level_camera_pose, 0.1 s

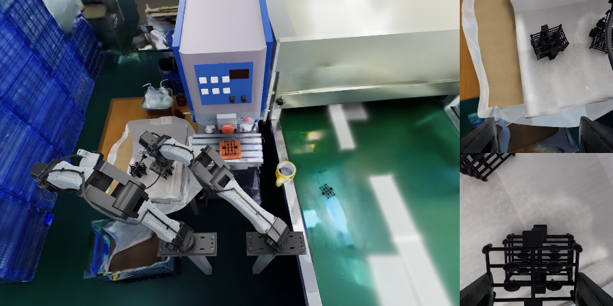R -309 969 516, -24 96 15, 48 -1 88, 62. L -488 822 399, 9 84 53, 99 -1 -16, 61. Camera 1106, -1 85 52, 100 1 0
R423742379476596515548499588062 L378706350509584553599499484061

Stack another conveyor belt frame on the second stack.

R423743379476596514548499588054
